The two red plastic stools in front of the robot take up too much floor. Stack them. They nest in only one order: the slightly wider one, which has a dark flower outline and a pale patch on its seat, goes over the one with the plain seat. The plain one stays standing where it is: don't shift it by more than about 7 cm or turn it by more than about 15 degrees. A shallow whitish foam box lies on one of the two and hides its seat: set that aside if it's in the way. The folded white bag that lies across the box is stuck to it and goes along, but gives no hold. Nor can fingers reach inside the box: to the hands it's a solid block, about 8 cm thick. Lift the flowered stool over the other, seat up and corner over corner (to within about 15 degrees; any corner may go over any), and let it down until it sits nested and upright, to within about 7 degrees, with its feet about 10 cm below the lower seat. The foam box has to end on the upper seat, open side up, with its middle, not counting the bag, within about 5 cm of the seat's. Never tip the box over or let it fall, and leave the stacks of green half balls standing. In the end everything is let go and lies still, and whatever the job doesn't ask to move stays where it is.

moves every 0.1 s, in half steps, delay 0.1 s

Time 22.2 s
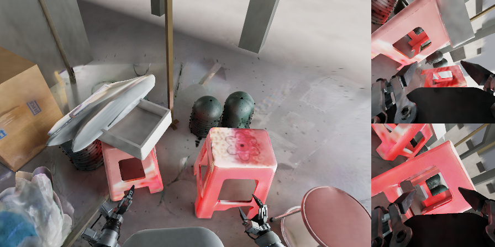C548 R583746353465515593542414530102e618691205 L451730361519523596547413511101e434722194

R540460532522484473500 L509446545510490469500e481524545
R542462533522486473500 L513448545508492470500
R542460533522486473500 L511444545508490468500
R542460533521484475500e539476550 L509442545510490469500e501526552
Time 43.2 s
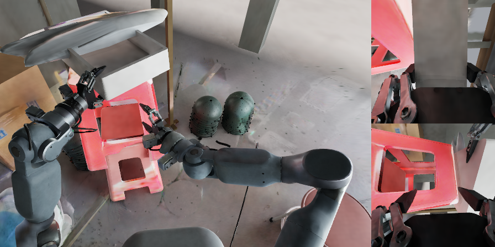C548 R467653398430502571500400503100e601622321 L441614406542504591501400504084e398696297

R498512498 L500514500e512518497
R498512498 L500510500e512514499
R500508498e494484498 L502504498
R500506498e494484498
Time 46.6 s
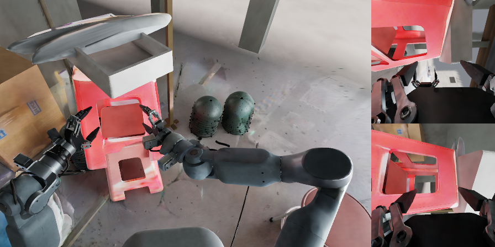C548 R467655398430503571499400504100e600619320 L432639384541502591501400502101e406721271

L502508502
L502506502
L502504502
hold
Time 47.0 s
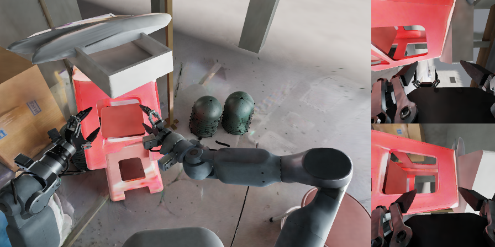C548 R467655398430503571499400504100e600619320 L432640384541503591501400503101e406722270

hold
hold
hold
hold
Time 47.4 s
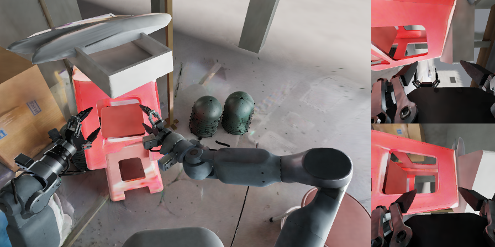C548 R467655398430503571499400504100e600619320 L432640384541503591501400503101e406722270

hold
hold
hold
hold
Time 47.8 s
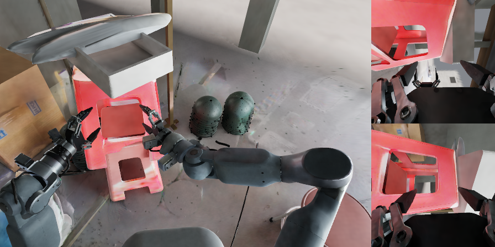C548 R467655398430503571499400504100e600619320 L432640384541503591501400503101e406722270

hold
hold
hold
hold
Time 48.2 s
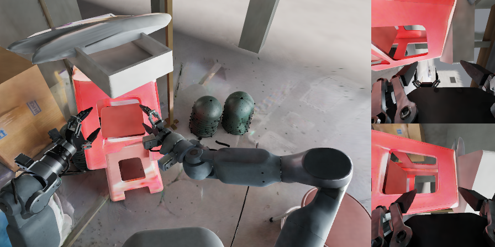C548 R467655398430503571499400504100e600619320 L432640384542503591501400503101e406722270

done
